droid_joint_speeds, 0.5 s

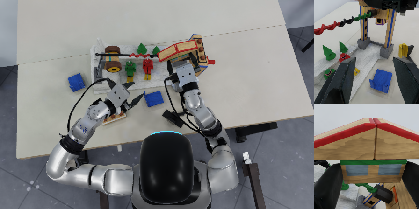R joints -46 -14 11 -35 16 62 -17, 383 -53 228, 97 25 3, 23 -95 23, 63. L joints -24 79 4 -35 -73 37 -16, 284 90 199, 60 -73 -31, -79 -59 -13, 44. Camera -32 36 1013, 31 -1 -95, -4 -100 0

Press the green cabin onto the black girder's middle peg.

[-0.42, 0.23, -0.78, 0.35, 0.18, 0.43, 0.00, 0.40, 0.00, 0.00, 0.00, -0.01, 0.00, 0.00, -0.01, 0.44]
